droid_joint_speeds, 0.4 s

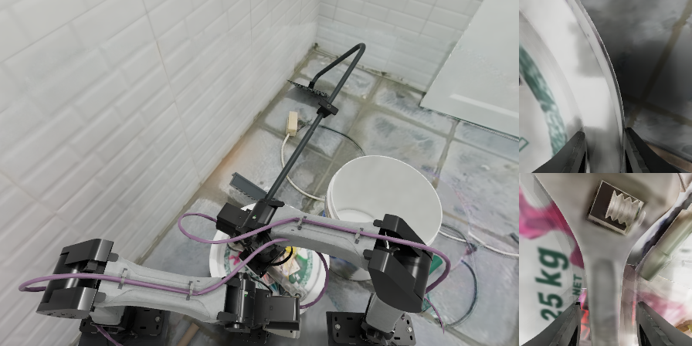R joints 65 101 74 -66 1 17, 133 -35 294, -1 -4 -100, 74 -67 2, 36. L joints -92 98 69 -51 -6 8, 8 -30 289, 10 -17 -98, -98 14 -13, 24. Camera -108 -19 1077, 55 1 -84, 4 -100 2

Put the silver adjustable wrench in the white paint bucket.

[0.00, -0.03, 0.10, -0.12, 0.00, 0.00, 1.00, 0.00, 0.00, 0.00, 0.00, 0.00, 0.00, 1.00]
